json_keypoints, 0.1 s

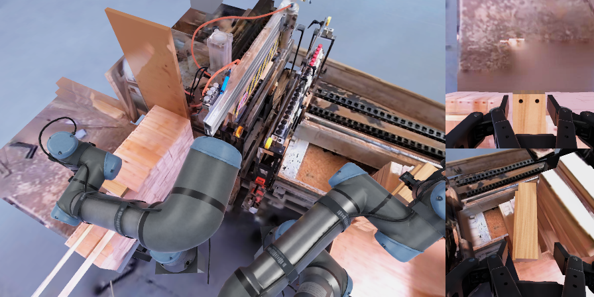R 92 -554 466, 35 -46 -82, -80 -60 0, 64. L 274 527 288, 14 23 -96, 86 -50 0, 55. Camera -132 11 1172, 49 0 -87, -4 -100 -2
{"right": {"points": [50.2, -498.8, 564.1, 125.0, -528.5, 465.8, 58.3, -579.1, 466.0]}, "left": {"points": [257.1, 499.3, 403.8, 306.3, 508.4, 288.5, 241.5, 546.3, 288.2]}}

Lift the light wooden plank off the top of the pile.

{"right": {"points": [52.2, -500.5, 561.0, 127.0, -530.3, 462.7, 60.3, -581.0, 463.0]}, "left": {"points": [257.1, 499.2, 403.7, 306.2, 508.3, 288.3, 241.5, 546.0, 288.1]}}
